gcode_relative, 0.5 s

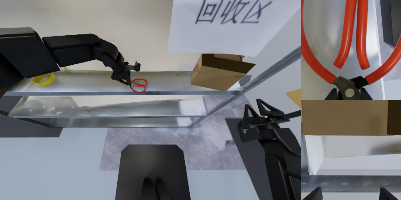R 406 -423 76, 100 4 3, -3 1 100, 51. L 563 145 36, -3 -25 -97, -99 11 1, 20. Base. Camera 219 24 436, 50 0 -87, 0 -100 0

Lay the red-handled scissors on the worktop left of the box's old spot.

T1 G91 G1 X0.0 Y0.0 Z0.0 A0.0 B0.0 C0.0 S50.2
T2 G91 G1 X-2.1 Y69.2 Z2.6 A0.1 B0.0 C12.3 S0.0
